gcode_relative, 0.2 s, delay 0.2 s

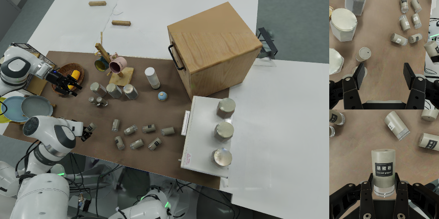R 318 40 158, 15 10 -98, -58 -80 -17, 40. L 531 155 213, -20 -64 -74, -86 -25 44, 67. Camera 246 -572 936, 31 23 -92, 20 -96 -17

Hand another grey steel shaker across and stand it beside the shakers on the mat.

T1 G91 G1 X31.4 Y11.8 Z13.8 A-1.9 B-7.1 C14.7 S0.0
T2 G91 G1 X-3.0 Y7.4 Z16.5 A-1.0 B6.3 C5.1 S67.6
